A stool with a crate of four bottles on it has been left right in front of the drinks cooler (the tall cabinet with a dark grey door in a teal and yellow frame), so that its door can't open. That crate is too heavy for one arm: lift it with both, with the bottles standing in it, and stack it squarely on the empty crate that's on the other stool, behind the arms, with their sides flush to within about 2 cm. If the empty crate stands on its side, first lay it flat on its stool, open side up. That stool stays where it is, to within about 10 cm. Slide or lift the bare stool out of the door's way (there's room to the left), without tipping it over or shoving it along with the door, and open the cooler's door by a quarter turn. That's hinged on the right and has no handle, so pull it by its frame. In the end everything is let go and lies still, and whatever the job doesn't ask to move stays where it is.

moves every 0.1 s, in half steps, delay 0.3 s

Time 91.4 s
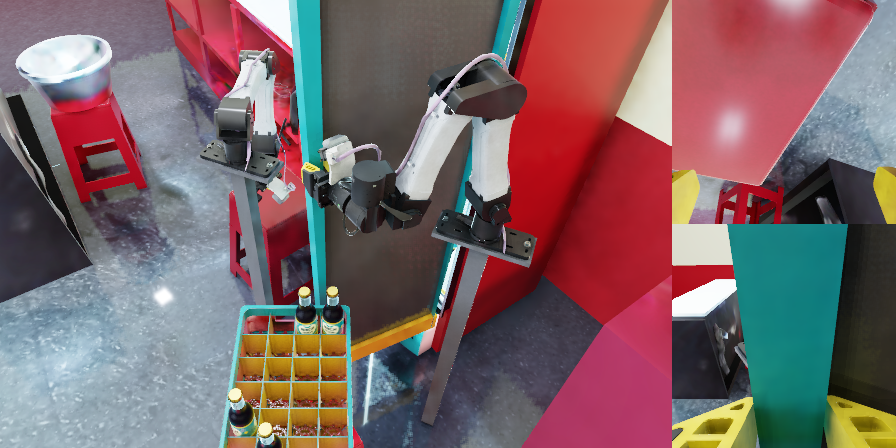C546 R493662444443494582582494556032 L441804568471595507459494409090

R498494477498490501534
R497494480498490501534
R497494480498492501529
R502494486
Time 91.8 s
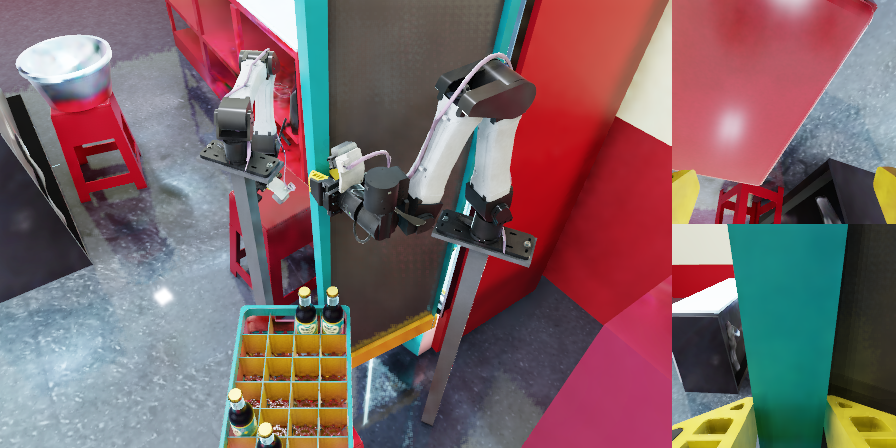C546 R495662440440494580580494560036 L441804568471595507459494409090

R503494490
R504492495
R503494498
R517490473500496503500
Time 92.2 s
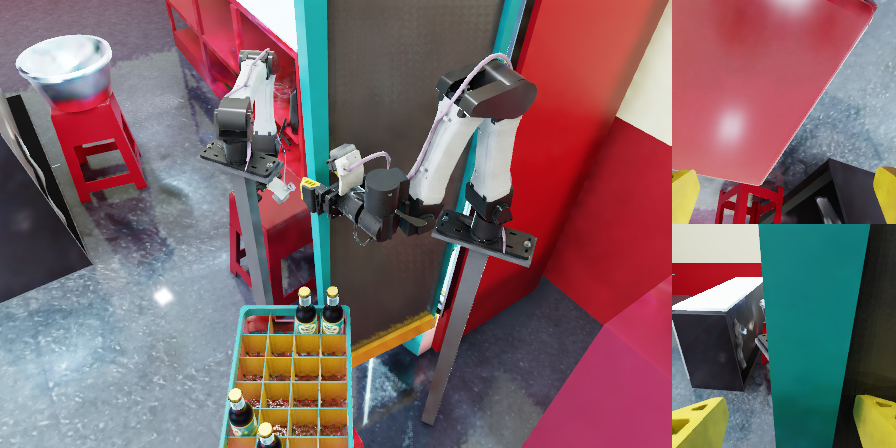C546 R494662437437494577577493563064 L441804568471595507459494409090

R531486450500492500500
R537484443500490500500
R547456438500482500500
R553438434503474498500
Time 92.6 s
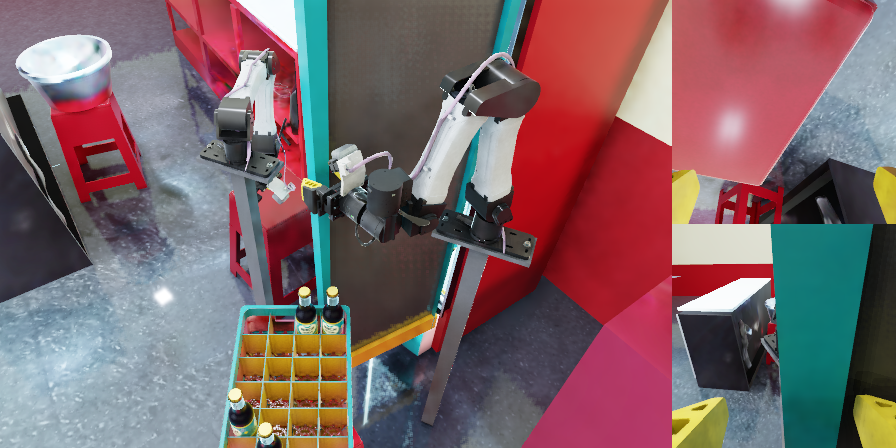C546 R496661432433494574574495567064 L441804568471595507459494409090

R541450455505480496500
R521480482507494492500
R505516504512504486500
R500522507512506486500
